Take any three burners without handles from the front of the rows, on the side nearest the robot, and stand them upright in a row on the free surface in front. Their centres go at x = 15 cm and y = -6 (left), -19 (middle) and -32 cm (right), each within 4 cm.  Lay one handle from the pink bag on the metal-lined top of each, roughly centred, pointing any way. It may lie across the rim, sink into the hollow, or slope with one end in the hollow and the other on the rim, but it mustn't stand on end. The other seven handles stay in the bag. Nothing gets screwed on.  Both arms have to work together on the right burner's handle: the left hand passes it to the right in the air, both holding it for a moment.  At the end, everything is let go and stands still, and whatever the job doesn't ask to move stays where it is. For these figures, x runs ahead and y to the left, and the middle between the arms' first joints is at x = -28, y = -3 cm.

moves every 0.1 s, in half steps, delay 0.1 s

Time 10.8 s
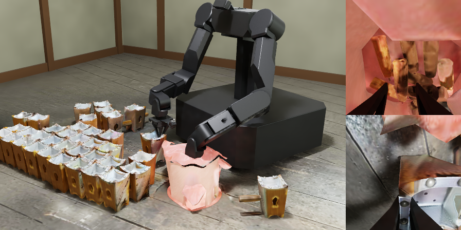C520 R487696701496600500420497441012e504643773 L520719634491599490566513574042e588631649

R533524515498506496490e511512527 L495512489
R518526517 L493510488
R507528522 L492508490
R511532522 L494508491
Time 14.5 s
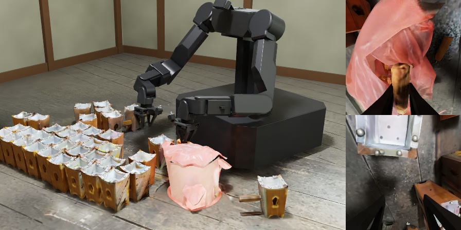C520 R462685712493599487430485430056e483629789 L509684663489599492567513573022e591638656

R452490511504498505500 L460484548508508510490e472480481
R458494505502494501500 L466490540503512509490
R447488507502494501500 L463492543508508510490
R446482509e462450496 L470494537506506509490
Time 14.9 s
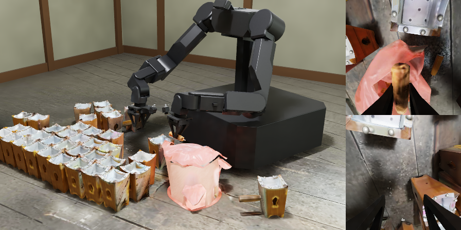C520 R454685715492599488433486427056e476621789 L501682674481598500570514570022e584636656

R449484511502498504500e463448497 L462496549508508510490e471492500
R452490513503492502500 L459500552511508512490e471488497
R440486513504494505500 L458502554509512511490
R451484508 L471504539507508507490
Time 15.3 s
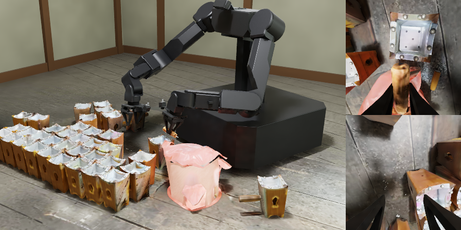C520 R446684717493599488436486424056e470613788 L493681685472596509573515567022e580636658

R449486511502496504500 L470504545507508507490
R446488512502494504500 L462504549510508510490
R435484516504496505500 L456504557512510511490
R428490514502496504500e471436471 L458514554509510511490
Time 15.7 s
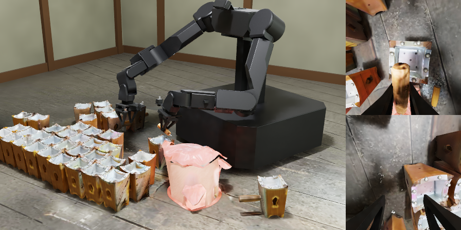C520 R440684719494599488440487421056e467606786 L486681694466593517575516564022e576637660

R428502516504494505500e477440460 L468526543507508507490
R443502519507496507500 L486526524
R472508505 L494532508
R488514489 L496534499502500501490
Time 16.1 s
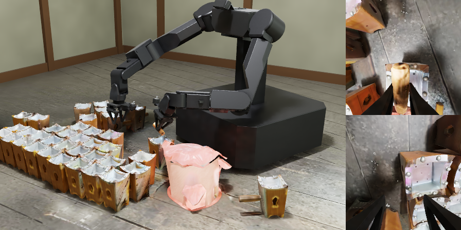C520 R431686723493599489442487420056e464600781 L481685700463590521577517562022e571637664

R492516487 L500538500
R493512485 L502534501
R493506488 L502528504
R496504492 L502524504
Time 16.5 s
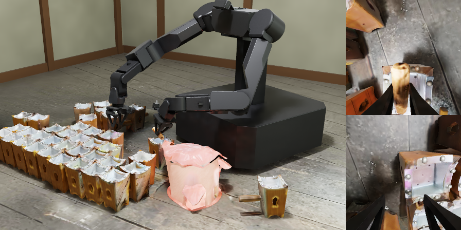C520 R430690722493599489442487420056e464600779 L481690699463590522577517562022e571637664

R496502488 L503522502
R498502489 L503522502
R499502487 L502522504
R497500486 L504522505
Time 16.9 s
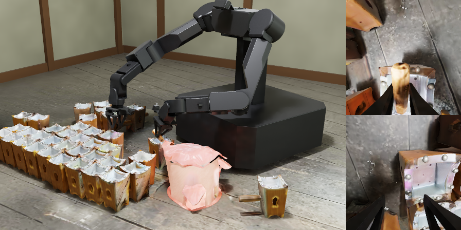C520 R429691722492599489442487420056e465600778 L481693699462590522577517562022e571637664

R496498488 L505516503
R498496489 L505510503
R498494489 L502508504
R498494489 L502508504
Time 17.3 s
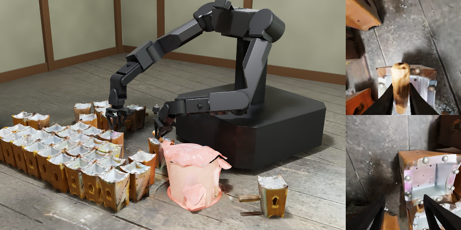C520 R429691722492599489442487420056e465600777 L481695699463590522577517562022e570637665

R498494489 L502506504
R500496490 L502504504
R499498494
R497496498
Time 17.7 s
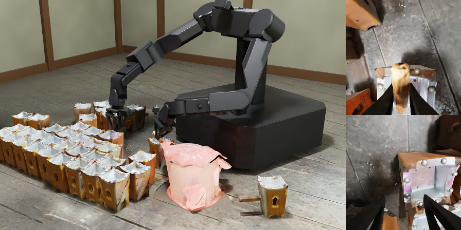C520 R430691721492599489442487419056e465600776 L481695699463590522577517561022e570637665

R496496499
R497496498
R497496498
R497496498
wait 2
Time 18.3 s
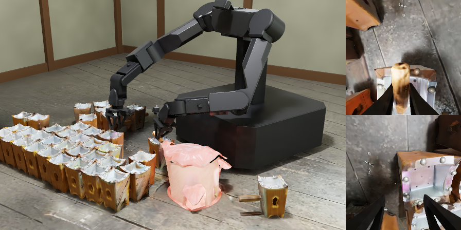C520 R429691721492599489442487420056e465600776 L481695700463590522577517561022e570637665

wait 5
R498512499 L500500500500500500521
R498524496 L500498500500500500521
R498532499 L500500500500500500519
R500538500503498499500
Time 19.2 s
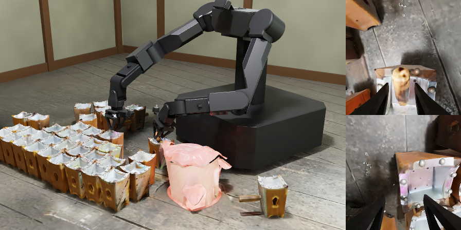C520 R428694719492599488443485419056e467601771 L481695700463590522577517561041e570637665

R498542506 L503476495
R499544509 L506454492
R499536509 L508432481
R500530510 L516426465
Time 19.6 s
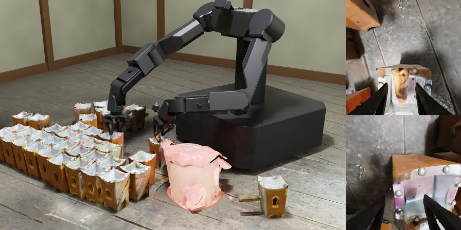C520 R427699718492599488444485418056e469602765 L482689701464590523578515561041e571637664

R502526511 L523436448
R505520513503500499460 L535462434
R507516512501500498460 L545480431
R509514511501500498469 L554492421
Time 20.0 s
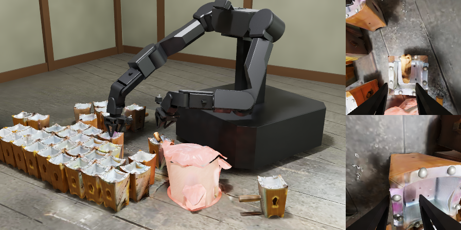C520 R426701718491599488444485418023e470602761 L486680692463590523578517561041e577636658

R509514511501500498489 L545500441
R510514510 L545502448
R509514511 L549498449
R509514511 L558502426
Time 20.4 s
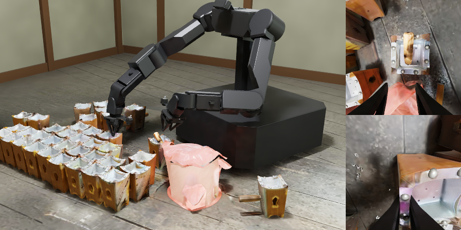C520 R426701718491599488444485418013e470603762 L495679681462590522577517561041e585633652

R510512510 L547504438
R518512512502502497500 L546504447497496498500
R521510515505502496500 L551504450497498498500
R520498506 L563508432495494497500
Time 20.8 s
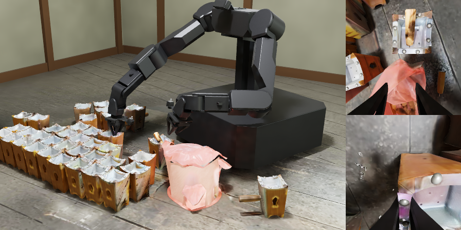C520 R428703721492599492444488418012e470604764 L500680674463590521577518561041e592631648

R513494499 L551508440495494497500
R517496500498498496495 L547512450493492493500
R519494504501500496495 L550516452488488492500
R524494504 L563522439485484490500
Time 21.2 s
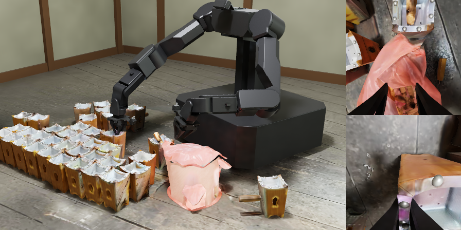C520 R431703723493600493444491418012e469605769 L508682665464592516574518565041e599629645

R527494506501500496490 L572532433480480484500
R532492510 L565534438476476481500
R523492499 L540520469488486489500
R525486503498498496490 L539522471488486489500
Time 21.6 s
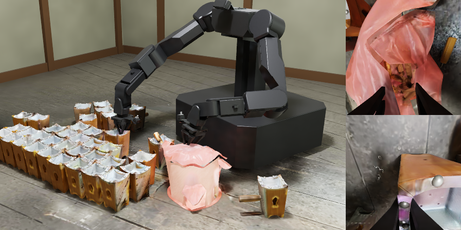C520 R437703727494600496443494418012e468607777 L518689654474597498566519573041e606630645

R529480508501500496490 L547530452479480485500
R528472509 L545546448481480485500
R519464508 L536556447487484487500
R518462502496498499490 L528558442487486487500
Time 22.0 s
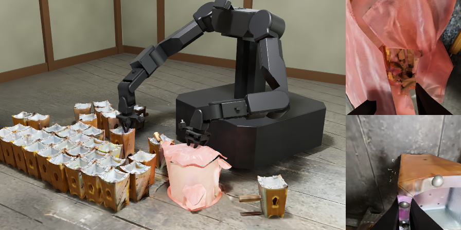C520 R442700733496600499443497418012e468608785 L524696644483597482558524577041e606631646

R518464498 L515552450494490491500
R516468491494498498490 L498544464
R512472493 L486530464
R505474496 L485518465
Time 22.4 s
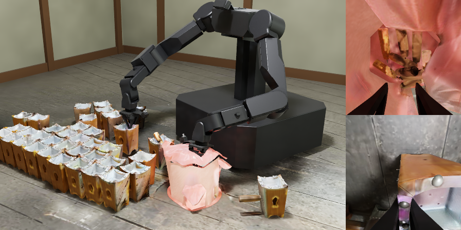C520 R446697735497600499443498418012e468609791 L525705638486597481557523579041e605631646

R503478495 L491516470
R500480493 L495510482
R500480490 L493506485
R498480492497500501490 L489504485
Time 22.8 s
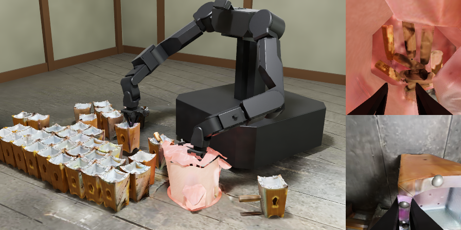C520 R447696736498600499444498417012e468609794 L524708635487597481556523579041e601630646

R500482493 L488504482
R500482493 L491504482
R500482493 L492506483
R499482494e492484504 L493504485
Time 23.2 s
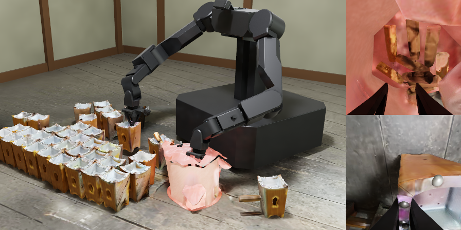C520 R449695737498600498443498418012e468609796 L523710633487597481556523579041e599630645

R497482491e490482500 L492500490
R491486496 L493496493
R483478486 L492494494
R482476483 L493492493
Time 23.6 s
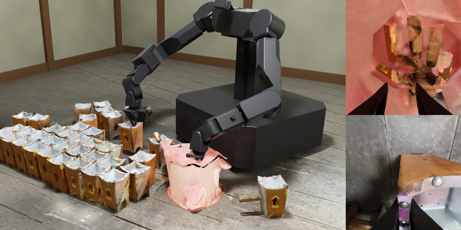C520 R451696738499600499443499418012e468609797 L523711632487597481556523579041e598630645

R482476483 L493492493
R484476482 L495494494
R487482487 L499498497
R495492494 L501500498
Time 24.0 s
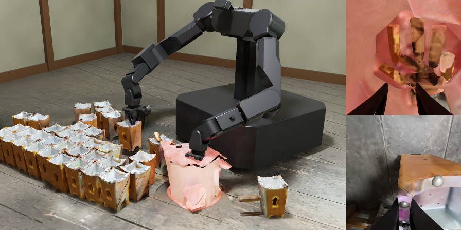C520 R448694736498600498444497418012e467608796 L522710632486597480556524579041e598630645

hold
hold
R513500495501508498490 L486508500
R528502490501514498490 L470516501
R552508480497522498490 L451524508
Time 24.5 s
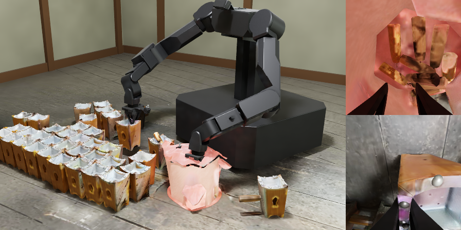C520 R448691736495600499439497421012e469610797 L521712631487597480557524579041e594630646

R585520475497524493490 L444530510500502500500
R596524469497524493490 L461534505
R590516464496526495490 L477534499
R575512469495522497490 L494538491
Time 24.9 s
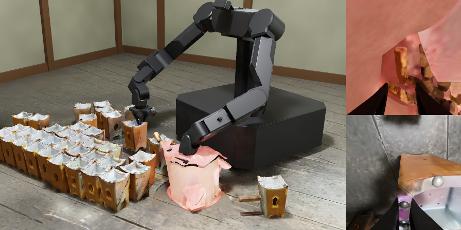C520 R463694732496600500423497437012e476620801 L510718633485597480558525578041e582629648

R566512477498516496490 L498538492
R555520487498512496490 L502534494
R546526490498506496490 L501530496
R533530498 L499524494
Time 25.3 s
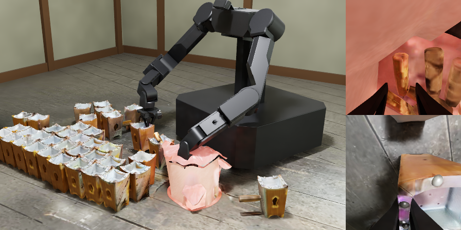C520 R470696730497600500418498443012e480625801 L510724632486597481558524578041e576629650

R523528501 L499520494
R519528504 L499520497
R522532507 L499520497
R521526505 L501512498
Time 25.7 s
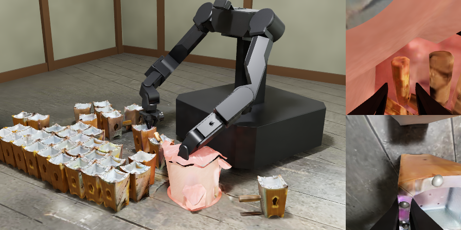C520 R471699730497600498418496443012e481627802 L510727631486597481558524578041e572628652

R518520502 L501504498
R515516503
R515516503
R512516503501500498540 L498500499500500500460
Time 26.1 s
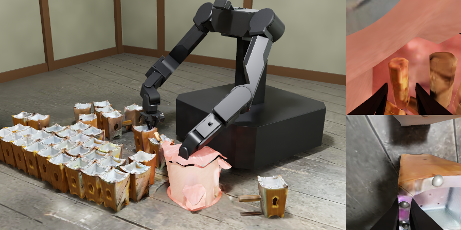C520 R472699730497600499418497443012e482628802 L510728631487597480557524578041e570628652

R512516503501500498540 L498500499500500500460
R512514503501500498538 L499500502500500500474
R508512506503500499518 L498500503500500500479
R505506503501500498506 L497500505502500501479
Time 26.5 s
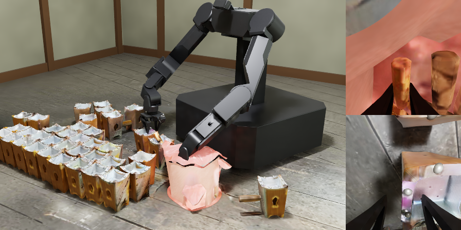C520 R473701730497600499418497443055e482628802 L510728630487597480557524579022e570628652

L497500505502500501479
hold
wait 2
R502494501499500502500 L502484504
R500486500496500502500 L507468507
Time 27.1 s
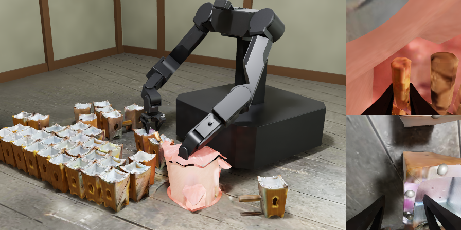C520 R474701730498600499418497443056e483628802 L508725632487597480557524578022e573628651

R500474500492500504500 L503454509
R496462499491500506500 L528462498
R491454503490500508500 L535466502
R491448499487500508500 L528464509
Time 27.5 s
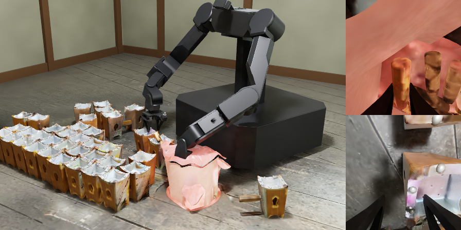C520 R474697730495600495418493443056e483628805 L509718633487597480557524579022e580629649

R483448500486498510500 L532458524
R473452501485498511500 L545452530
R474464502490500510500 L539468522
R471474504494498508500 L537466520
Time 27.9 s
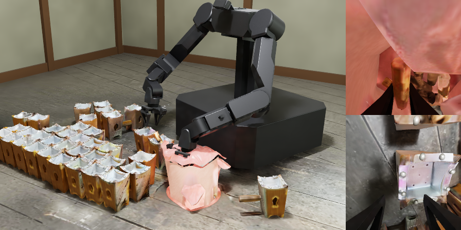C520 R471691730489599488419484443056e482626810 L513709640486597481557524579022e591632649

R468480500494496508500 L538454526
R453478504494498513500 L545446533
R461478505496500509500 L537470520
R457478502496498509500 L521464522
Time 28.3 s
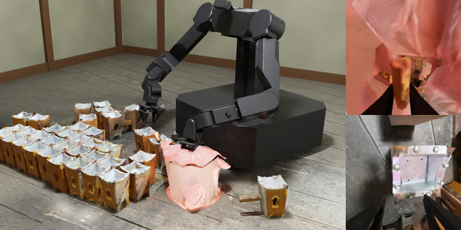C520 R467690732485598486421480442056e481625811 L518700646486597481557524578022e599634649

R452478496493498510500 L518450527
R444480503497498512500 L513438538e529510510
R454484507499500509500 L514464522
R457486507500500507500 L497468522
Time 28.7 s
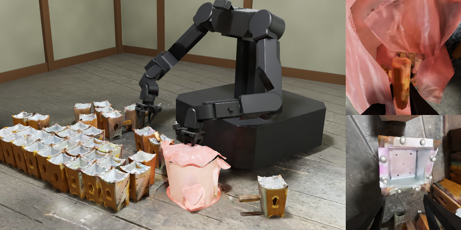C520 R462689731482597483423475441056e480623812 L518691651486597480557525578022e601635650

R455488506499498509500 L487460530
R444486508498498511500 L468444539
R456486508499500509500 L467458533501504506490
R456486511500502510500 L460458531502504508490e471488490
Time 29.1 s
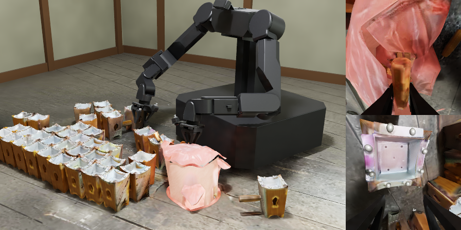C520 R456689732479596481425471440056e478621812 L515685657487597481558523578022e598635651

R457488507499498509500 L462460535501504506490e466484486
R447486507498498511500 L456454543500510507490
R453484509500500510500 L467470533503506507490
R457486509499500509500 L465480544504506508490
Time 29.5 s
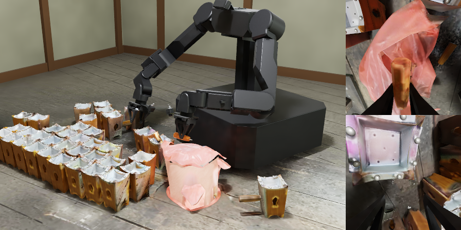C520 R451688732475595480428468439056e477619812 L508678664483597483559524577022e592634651

R456488504499498509500 L463486550504508508490e465488495
R447486510500500510500 L450482563505510511490e453484494
R456484508499502509500 L465482537500510507490
R457484509499500509500 L467490541504508508490
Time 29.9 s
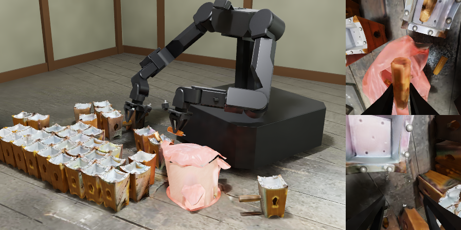C520 R446688732472593478430464438056e475617812 L501675673478597486561525575022e585633652

R456488508499498509500 L465498551506510509490
R446486509498498511500 L455498566507512512490e460496512
R456484508499500509500 L469500542504508508490e470488499
R456484511499502509500 L474502531501508506490
